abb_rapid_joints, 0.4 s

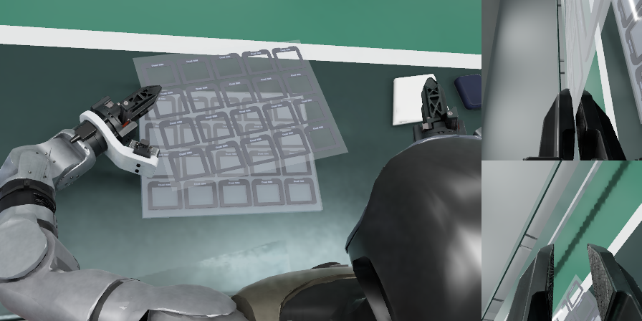R joints 4 -25 -5 -49 84 -3 -46, 296 -220 209, 98 -18 -10, -18 -50 -85, 24. L joints -37 53 -38 42 54 -47 37, 348 137 84, 66 -75 -6, -3 5 -100, 2. Camera -4 201 706, 36 -26 -90, -10 -97 24
T_ROB_R: MoveAbsJ [4.1,-25.4,-5.1,-48.6,84.1,-2.9,-45.6], vmax, fine, tool0;
T_ROB_R: g_MoveTo 24.3;
T_ROB_L: MoveAbsJ [-37.3,53.3,-38.3,41.8,54.2,-46.8,37.5], vmax, fine, tool0;
T_ROB_L: g_MoveTo 2.0;

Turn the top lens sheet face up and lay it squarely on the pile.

T_ROB_R: MoveAbsJ [4.3,-26.0,-5.7,-48.5,84.2,-2.9,-45.9], vmax, fine, tool0;
T_ROB_R: g_MoveTo 25.1;
T_ROB_L: MoveAbsJ [-44.6,53.6,-43.3,49.8,62.8,-53.1,44.4], vmax, fine, tool0;
T_ROB_L: g_MoveTo 0.0;
